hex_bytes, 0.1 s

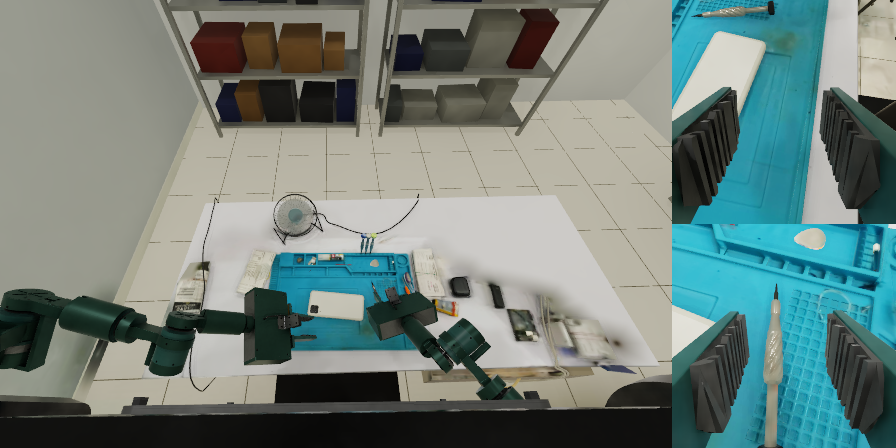R 135 788 276, -19 72 67, 96 -1 29, 38. L -72 717 167, 69 71 12, 17 -1 -98, 40. Base. Camera 847, 0 83 56, 100 1 0

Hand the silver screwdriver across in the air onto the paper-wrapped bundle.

7BE7CE7A48078097FA85F800800800800800800804800800800
